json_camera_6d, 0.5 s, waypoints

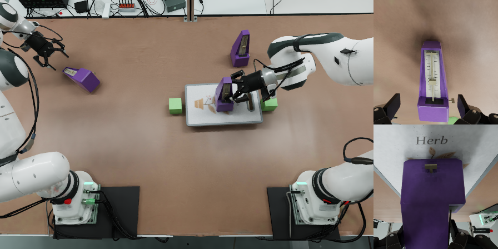R 173 -148 998, -82 24 51, 5 94 -35, 68. L -634 -308 1129, 54 59 60, 53 -79 31, 89. Camera 1041, -2 -35 -94
{"right": {"position": [0.173, -0.148, 0.998], "rotation": [0.564, 0.259, 0.784, 0.053, 0.936, -0.348], "gripper": 0.068}, "left": {"position": [-0.634, -0.308, 1.129], "rotation": [-0.653, -0.151, 0.742, 0.531, -0.790, 0.306], "gripper": 0.089}}

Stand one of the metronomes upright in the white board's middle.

{"right": {"position": [0.171, -0.150, 1.002], "rotation": [0.550, 0.276, 0.788, 0.027, 0.937, -0.347], "gripper": 0.028}, "left": {"position": [-0.634, -0.317, 1.123], "rotation": [-0.643, -0.133, 0.755, 0.510, -0.809, 0.292], "gripper": 0.089}}
